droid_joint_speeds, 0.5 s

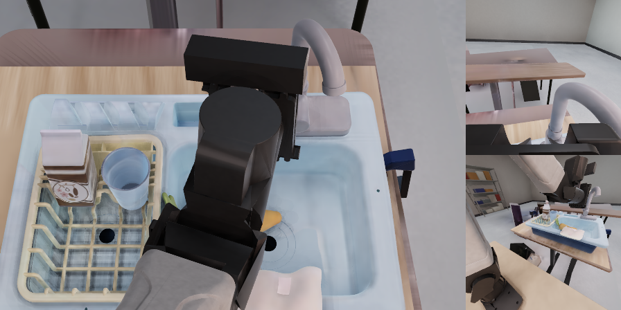R joints -19 97 57 30 -7 -5, 486 -154 151, 96 -21 -19, -20 -98 6, 23. Camera 98 -117 686, 51 0 -86, 0 -100 0

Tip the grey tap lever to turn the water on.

[-0.07, 0.00, 0.01, 0.00, -0.03, 0.00, 0.68]
